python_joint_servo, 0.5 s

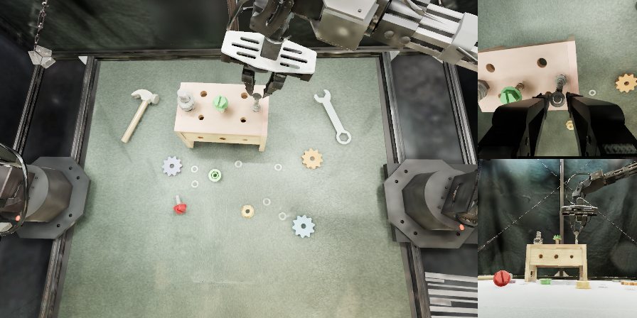R joints -29 14 -11 5 82 74, 194 -58 198, -6 14 -99, -18 -97 -13, 18. L joints -7 -50 34 3 96 -5, 0 335 260, -1 -20 -98, 100 -1 -1, 49. Camera -58 -45 645, 25 5 -97, 2 -100 -5
right.servo_j([-0.505, 0.246, -0.191, 0.090, 1.427, 1.284])
right.gripper.move(0.018)
left.servo_j([-0.130, -0.868, 0.588, 0.059, 1.675, -0.083])
left.gripper.move(0.049)

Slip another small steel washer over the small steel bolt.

right.servo_j([-0.405, 0.248, -0.194, -0.105, 1.423, 1.284])
right.gripper.move(0.004)
